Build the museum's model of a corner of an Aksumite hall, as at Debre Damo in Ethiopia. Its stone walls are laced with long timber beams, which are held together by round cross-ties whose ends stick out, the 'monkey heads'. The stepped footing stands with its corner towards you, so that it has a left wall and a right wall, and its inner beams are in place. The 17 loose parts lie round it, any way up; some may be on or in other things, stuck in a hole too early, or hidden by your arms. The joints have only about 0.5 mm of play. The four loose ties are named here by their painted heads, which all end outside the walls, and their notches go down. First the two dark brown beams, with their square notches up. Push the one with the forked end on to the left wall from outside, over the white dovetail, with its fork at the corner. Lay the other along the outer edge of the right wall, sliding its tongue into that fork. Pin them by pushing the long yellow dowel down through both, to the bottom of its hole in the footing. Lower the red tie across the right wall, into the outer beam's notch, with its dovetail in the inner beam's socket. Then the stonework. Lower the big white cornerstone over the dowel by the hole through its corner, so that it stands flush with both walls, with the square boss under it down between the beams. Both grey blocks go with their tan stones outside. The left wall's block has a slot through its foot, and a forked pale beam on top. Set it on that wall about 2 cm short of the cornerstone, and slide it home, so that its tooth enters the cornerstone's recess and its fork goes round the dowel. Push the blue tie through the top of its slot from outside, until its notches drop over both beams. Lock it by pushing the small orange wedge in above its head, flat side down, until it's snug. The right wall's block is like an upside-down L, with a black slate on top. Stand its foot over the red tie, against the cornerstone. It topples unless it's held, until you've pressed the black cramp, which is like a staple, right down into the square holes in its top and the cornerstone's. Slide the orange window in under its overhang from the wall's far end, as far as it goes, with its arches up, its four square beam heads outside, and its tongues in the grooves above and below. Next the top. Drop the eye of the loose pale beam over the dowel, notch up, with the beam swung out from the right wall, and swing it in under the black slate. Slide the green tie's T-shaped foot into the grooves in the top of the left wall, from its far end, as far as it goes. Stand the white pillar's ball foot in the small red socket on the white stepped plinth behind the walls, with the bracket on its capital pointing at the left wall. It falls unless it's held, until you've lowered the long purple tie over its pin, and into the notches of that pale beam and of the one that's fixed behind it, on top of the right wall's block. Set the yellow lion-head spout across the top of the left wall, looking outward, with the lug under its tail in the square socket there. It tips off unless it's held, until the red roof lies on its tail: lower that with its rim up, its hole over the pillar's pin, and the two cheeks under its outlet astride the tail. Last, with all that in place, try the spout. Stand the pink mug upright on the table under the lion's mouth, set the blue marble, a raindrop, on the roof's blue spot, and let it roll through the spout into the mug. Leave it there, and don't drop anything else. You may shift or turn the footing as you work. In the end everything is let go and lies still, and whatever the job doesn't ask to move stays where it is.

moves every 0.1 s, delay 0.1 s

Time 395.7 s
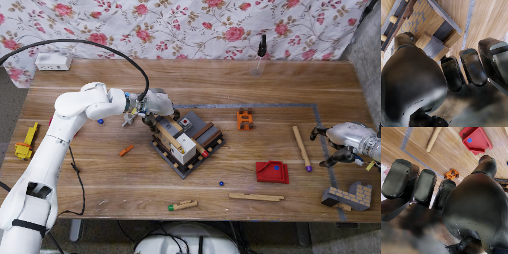C561 R596692339474597498508500400069e624655219 L479718377501600498573501568060e409668291

L503502496
L504502496500501499490
L504502496
L503502498
L501502499
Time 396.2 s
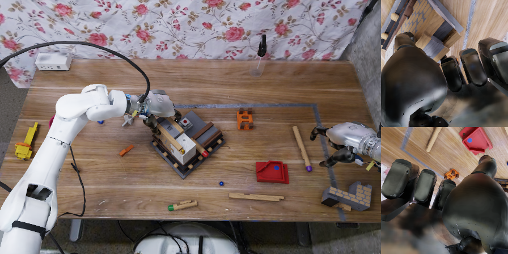C561 R596692339474597498508500400069e624655219 L480718376502600498574500567060e409669290

hold
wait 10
L501501500500500500515
L501501500500500500515
L500501500500500500514
L500499502
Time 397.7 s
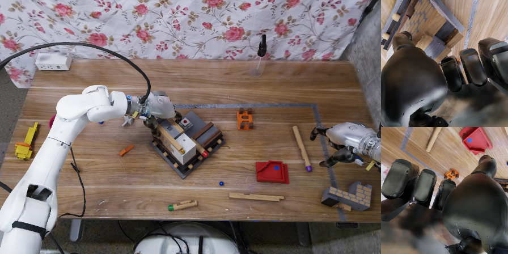C561 R596692339474597498508500400070e624655219 L480720375502600497574501567068e409670290

L500492503
L500489503
L500483503
L499478504
L499473505
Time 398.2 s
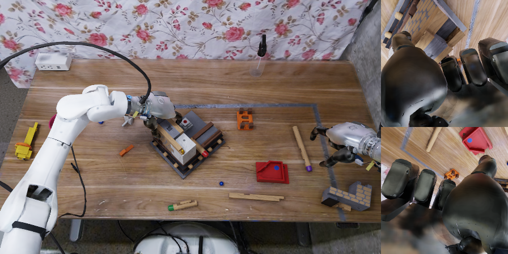C561 R596692339474597498508500400070e624655219 L480718374502600496574502567068e408669290

L499468507
L499475508
L498484508
L498490506
L499491505
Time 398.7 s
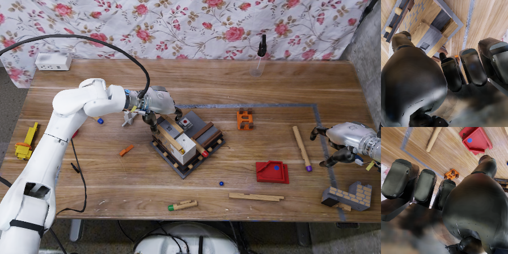C561 R596692339474597498508500400070e624655219 L480712374502600496574501567068e408668291

L499491505
L499491505
L499493504
L500495503
L500497502
hold
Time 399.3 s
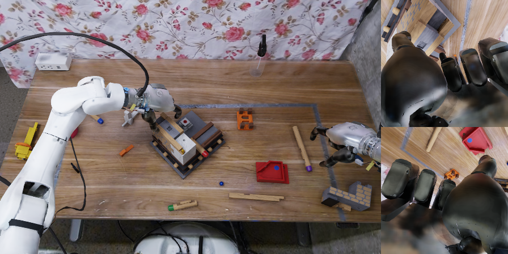C561 R596692339474597498508500400070e624655219 L480710376502600498574500567068e408667291

hold
hold
hold
L495494487498497499521
L489488475497494498520
L486493471497494499511
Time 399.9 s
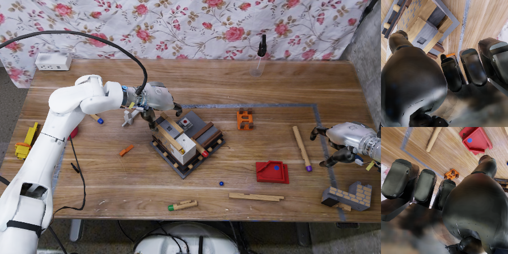C561 R596692339474597498508500400070e624655219 L479704373505600497571499570086e404669287

L481510467499492496500
L480517465502491491500
L481523468501492493500
L479531468502492493500
L480531468505491490500
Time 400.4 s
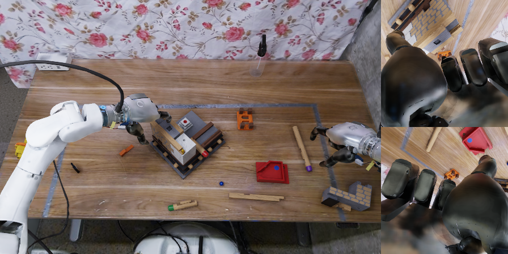C561 R596692339474597498508500400070e624655219 L471704362518598505560485578087e391677267

L483529473501494494500
L484537473502495494500
L483534478507494490500
L486532478502495494500
L487540480501497495500
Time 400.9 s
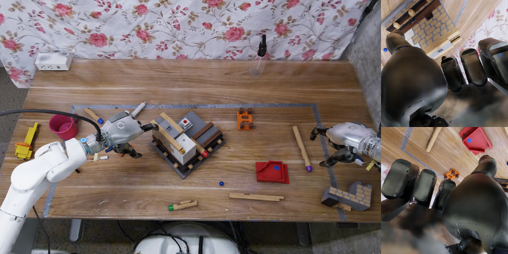C561 R596692339474597498508500400070e624655219 L463714355530593518548468582087e385683246

L486537488506498493500
L484540487504497493500
L488543493502500496500
L490542502502503499500
L490542508501504500500
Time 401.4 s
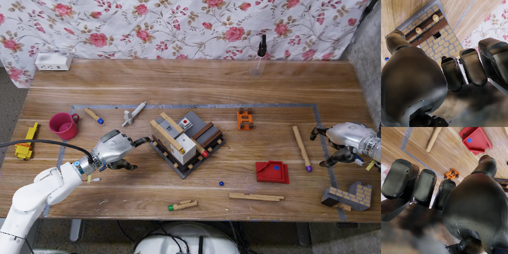C561 R596692339474597498508500400070e624655219 L456731353537589528546457578087e386687239

L494530518504504499500
L497525521504504499500
L501519519504504499500
L501514517503503499500
L501508512
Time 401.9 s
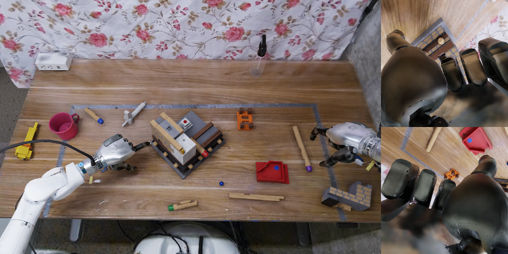C561 R596692339474597498508500400070e624655219 L455744360540586530551452571087e391689248

L502506510502501499500
L503507508
L504508507501501500500
L504506507
L503505506501501500500
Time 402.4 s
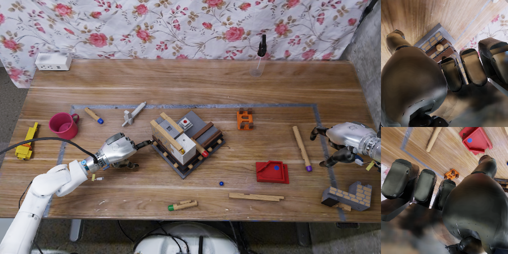C561 R596692339474597498508500400070e624655219 L455747364541586532551450570087e394689254

L503505505
L503506505501501499500
L503504505
L502503503
L502500502
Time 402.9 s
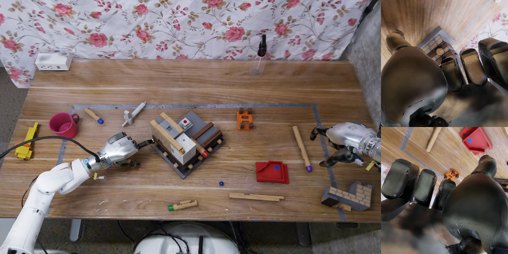C561 R596692339474597498508500400070e624655219 L456749366542585532552448568087e396689258

hold
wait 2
L502501500
L503501501
L503501501
L503501502
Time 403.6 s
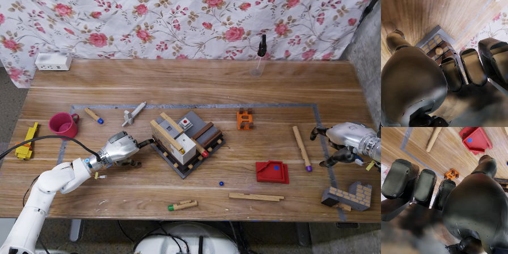C561 R596692339474597498508500400070e624655219 L457749366542585532552448568087e396689258

L503501502
L503500502
L502500502
L503500502
L502500501
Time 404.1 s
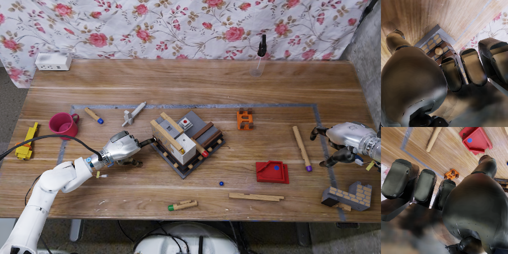C561 R596692339474597498508500400070e624655219 L458750367542585532552448568087e397690259

hold
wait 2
L497496497
L493492493
L491486492
L490490489
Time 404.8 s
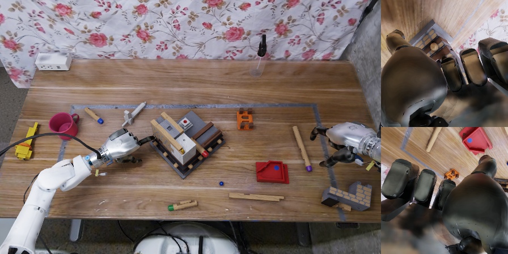C561 R596692339474597498508500400070e624655219 L457745367543584533552447568087e396689258

L494496491
L496503493
L499506493
L499506494
L499505495
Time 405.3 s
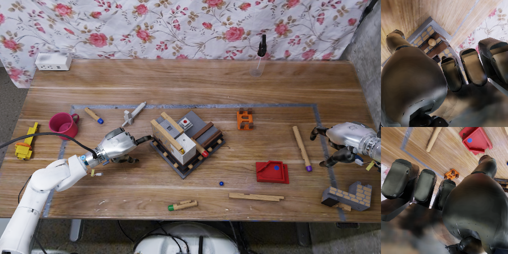C561 R596692339474597498508500400070e624655219 L456742366542584533552448567087e393688256

L498505495
L498504497
L499502498
hold
hold
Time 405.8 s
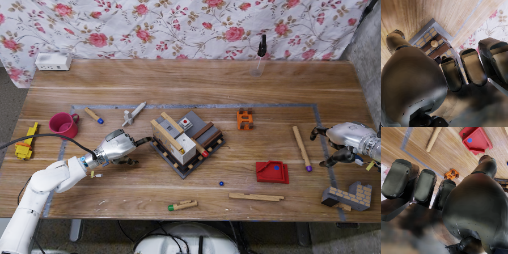C561 R596692339474597498508500400070e624655219 L455744365542585532552448568087e393688255

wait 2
L490496506503498505460
L479491511505496509460
L473493515508494513467
L474500516509492515487
L477504515509492515494
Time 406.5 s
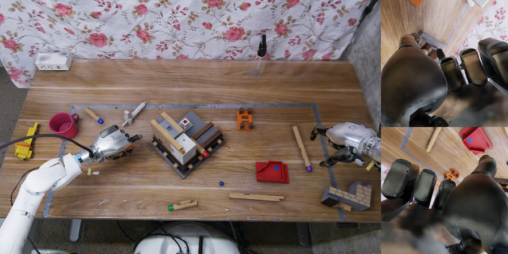C561 R596692339474597498508500400070e624655219 L446741372525586544555450567032e390687252

L478505515509492515500
L477505516509492515500
L478504516509492515500
L478504516508493515500
L480505516508493514500
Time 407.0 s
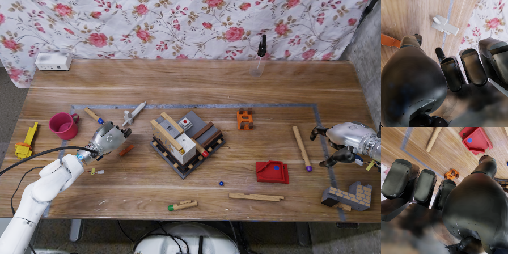C561 R596692339474597498508500400070e624655219 L434743381494580560558454567032e390688247

L480505517509492514500
L481505517509492514500
L482506517509492514500
L481506518509492514500
L481503520509493514500
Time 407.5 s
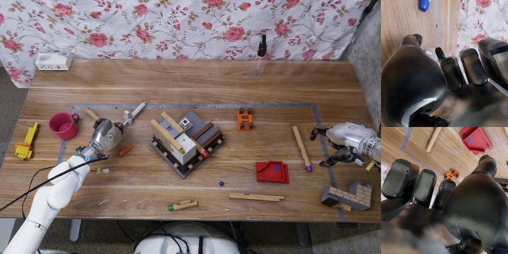C561 R596692339474597498508500400070e624655219 L422747389465564568560459569032e393691248

L483499522508494512500
L488497518507495508500
L492497516505496505500
L493499515503498503500
L493498514503498502500
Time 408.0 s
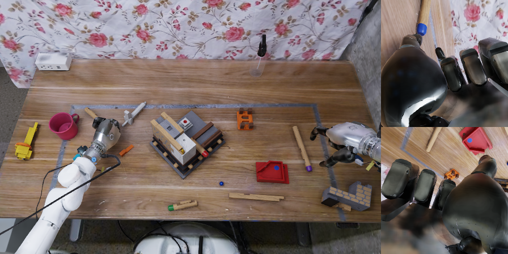C561 R596692339474597498508500400070e624655219 L415750395451552570561462570032e398694251

L494496513503499502500
L497496511503499502500
L497496511502499502500
L497496511502499501500
L496496511503499501500
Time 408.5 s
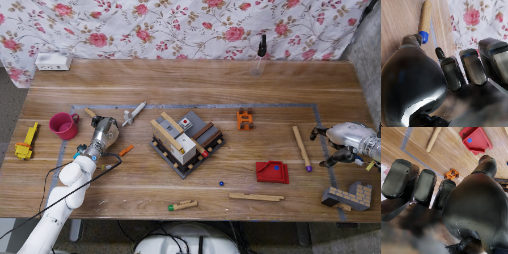C561 R596692339474597498508500400070e624655219 L412751398448549570561463570032e401695254

L497495510
L500495508
L502493507
L502493506
L502493505
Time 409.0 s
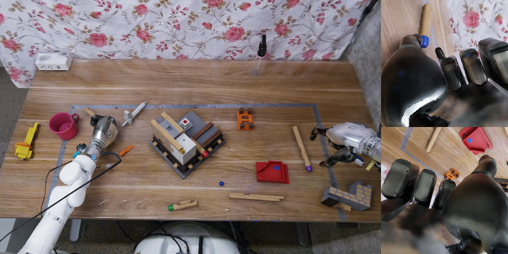C561 R596692339474597498508500400070e624655219 L411752399447547571560462570032e402695256

L502493505
L502494504
L501496503
L501498501
hold
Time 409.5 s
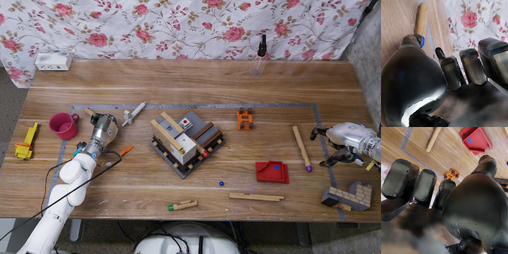C561 R596692339474597498508500400070e624655219 L411750400448547571560461570032e402695256

hold
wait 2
L497505504
L496509507499501500500
L496509508
L497503507
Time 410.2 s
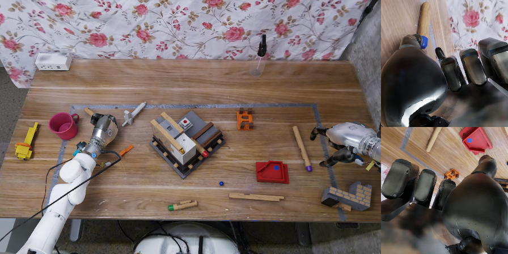C561 R596692339474597498508500400070e624655219 L410753402448547571561462569032e404695259

L498502506
L498503505
L497505505
L497505505
L497504506
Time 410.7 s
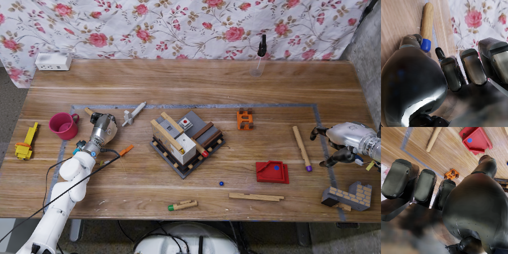C561 R596692339474597498508500400070e624655219 L409755404448547571561462569032e406694262

L498503504
L499502502
L500503500
L500503499
L500502499
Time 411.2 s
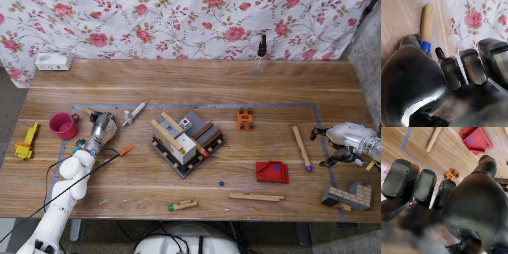C561 R596692339474597498508500400070e624655219 L408755405448547572561461569032e408694264

L500503499
L500502499
L500502499
L500502499
L500502499
L500502499
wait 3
L500504499500501500468
L500507499500501500468
L500503501500500500489
L501502500500500500489
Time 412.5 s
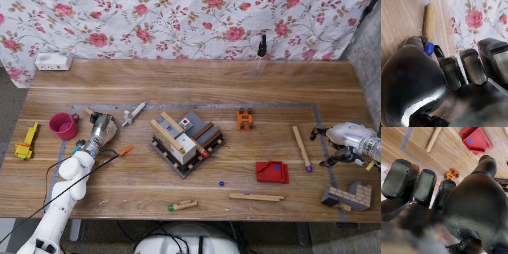C561 R596692339474597498508500400070e624655219 L408756405449547572562461568014e408694264

L501502499500500500489
L501502499
L501502499
L501502499
L501502499
L501502499
L501502499
L501502499
L501502499
L501502499
L501502499
L501502499
L501502499
L501492499
L501482499
L500474499
L496472499
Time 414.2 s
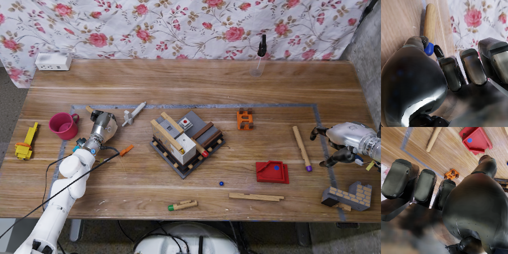C561 R596692339474597498508500400070e624655219 L410751405449548572562462569013e405693263

L496482498
L497492498
L498499498
L498499499
L498498499
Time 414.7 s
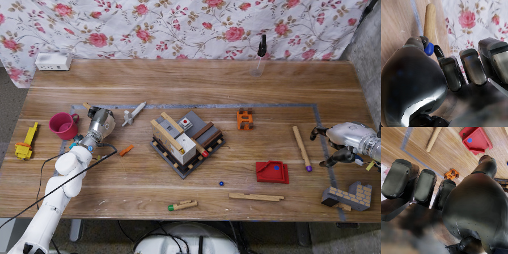C561 R596692339474597498508500400070e624655219 L409747405449547572562462569013e402692261

L498498499
hold
hold
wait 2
L500487498502498496490
L501475495505496491490
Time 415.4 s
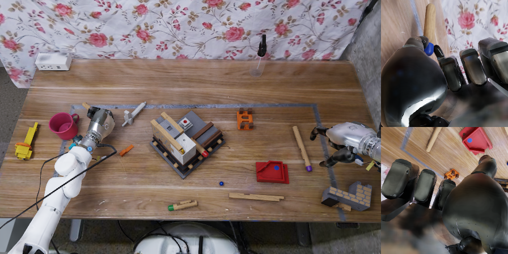C561 R596692339474597498508500400070e624655219 L409745405449547572560459569013e402693259

L501475493507494487490
L501485492508493485490
L503492491507493484490
L505493491507493483490
L504492492506492483490
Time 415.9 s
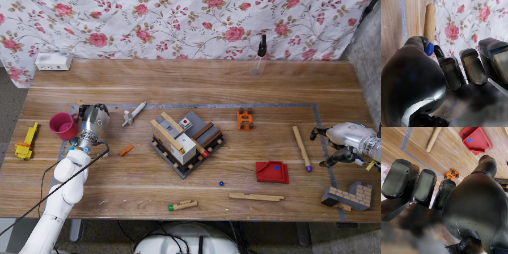C561 R596692339474597498508500400070e624655219 L408735402453550572538437568013e403697253

L504493493506492483490
L505494493505492482490
L505494493505493482490
L505494493504493482491
L504494493503492482491
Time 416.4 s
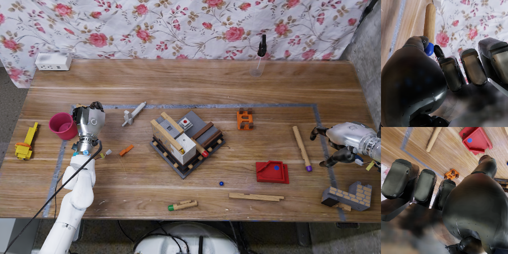C561 R596692339474597498508500400070e624655219 L408730399460558571507425565013e410702249

L504495493502492481491
L504495493502493481491
L504496493502493481491
L504496493501493481491
L504497493499493481491
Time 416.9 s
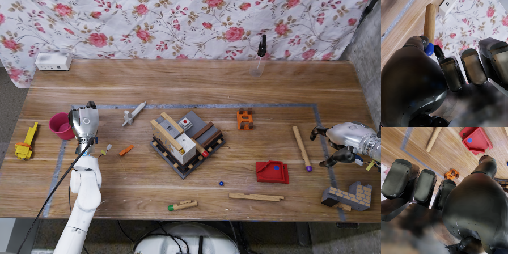C561 R596692339474597498508500400070e624655219 L408728396471568567474427563013e416705245

L503496493499493481491
L503496494499494481491
L504497494498494481491
L503497494497494482491
L503497494496495481491
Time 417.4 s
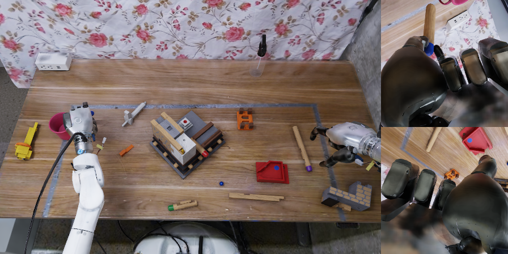C561 R596692339474597498508500400070e624655219 L409727392488578561445443561013e421707243

L503498494495495481491
L502498494495495482491
L503499495495496482491e502499505
L502497497494497482491e500498507
L500496498494498483491
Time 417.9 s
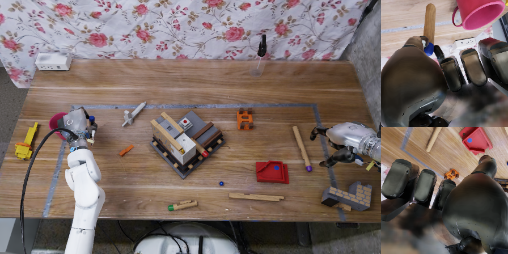C561 R596692339474597498508500400070e624655219 L410731387511586549427473562013e424708243

L499492500494497483491
L500498501495498486491
L501499503497499490491
L500501502498499493491
L501501502498500495491
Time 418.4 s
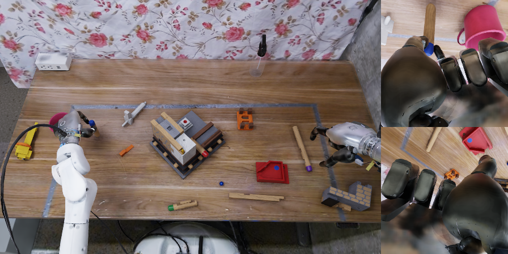C561 R596692339474597498508500400070e624655219 L409734385528587541421496562013e424707246

L501498504499500497491
L501498505
L500499505
L501502505
L501502504
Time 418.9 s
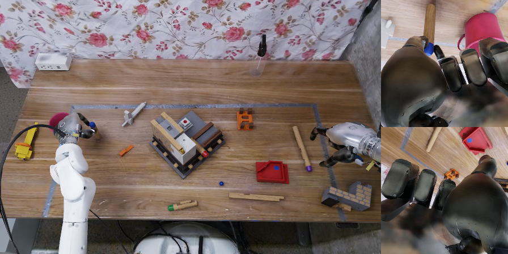C561 R596692339474597498508500400070e624655219 L409736385530587539421499561013e424707247

L502500503
L502497503
L502497503
L502497503
L501497503
L501497503
L500497502
L500498501
